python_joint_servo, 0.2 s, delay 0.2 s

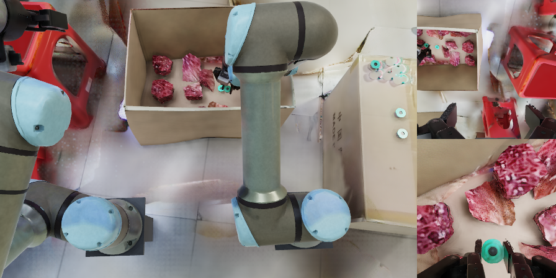R joints 92 -33 103 -152 -87 30, 544 -98 143, -15 6 -99, 46 89 -1, 30. L joints 72 -127 112 -103 -82 -16, 368 322 814, 48 0 -88, 0 100 -1, 87. Camera -47 4 1377, 29 -1 -96, -4 -100 0
right.servo_j([1.603, -0.568, 1.792, -2.657, -1.511, 0.516])
right.gripper.move(0.030)
left.servo_j([1.262, -2.221, 1.958, -1.794, -1.438, -0.272])
left.gripper.move(0.087)

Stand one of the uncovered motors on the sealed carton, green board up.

right.servo_j([1.507, -0.812, 1.973, -2.590, -1.525, 0.421])
right.gripper.move(0.000)
left.gripper.move(0.088)
